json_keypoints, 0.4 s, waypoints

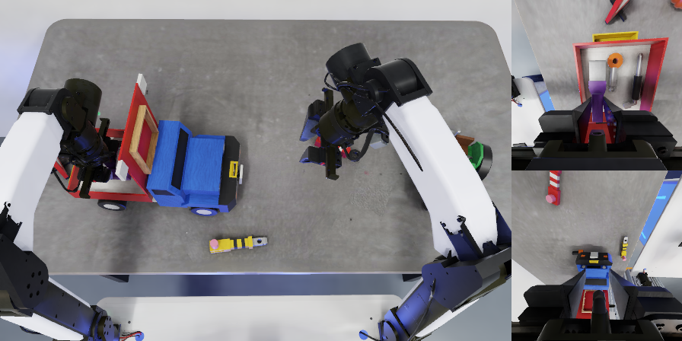R 317 -103 239, 5 42 -91, -100 7 -2, 40. L 319 293 136, 0 0 -100, 99 -11 0, 20. Camera 9 -5 835, 41 -1 -91, -1 -100 1
{"right": {"points": [311.5, -152.8, 347.5, 347.3, -104.7, 239.3, 287.2, -100.4, 238.1]}, "left": {"points": [318.6, 292.7, 256.5, 338.8, 290.8, 136.5, 298.9, 295.2, 136.4]}}

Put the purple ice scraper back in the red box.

{"right": {"points": [311.5, -152.9, 347.4, 346.7, -104.9, 239.1, 287.9, -100.7, 237.9]}, "left": {"points": [319.8, 294.4, 228.4, 328.4, 291.7, 108.3, 308.5, 293.9, 108.5]}}
